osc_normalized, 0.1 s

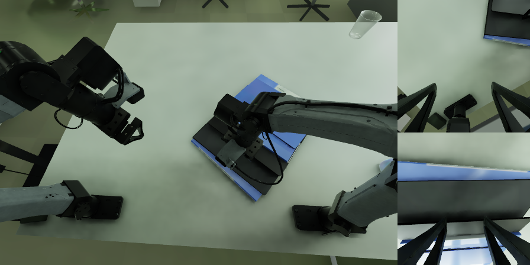R 205 -105 64, 8 2 -100, 61 79 6, 65. L 194 223 217, 21 -15 -97, -54 -84 2, 98. Camera -31 5 618, 47 4 -88, 5 -100 -2

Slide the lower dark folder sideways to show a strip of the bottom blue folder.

[-0.016, 0.120, 0.015, -0.015, -0.027, -0.009, -0.30, 0.000, 0.000, 0.000, 0.000, 0.000, 0.000, -1.00]
